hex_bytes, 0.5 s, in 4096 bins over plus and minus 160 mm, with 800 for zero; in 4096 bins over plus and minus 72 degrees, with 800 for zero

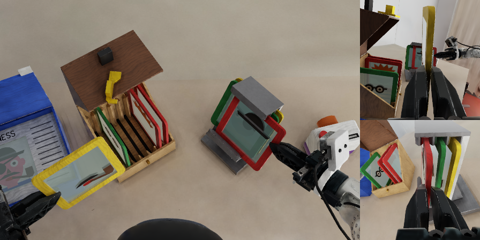R 178 734 321, -72 19 67, 67 43 60, 5. L -189 653 205, 82 -18 54, 51 -17 -84, 5. Camera 859, 1 89 45, 100 -1 0

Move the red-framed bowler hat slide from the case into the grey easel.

8287F68A9800800800FFF800800800800800800FFF
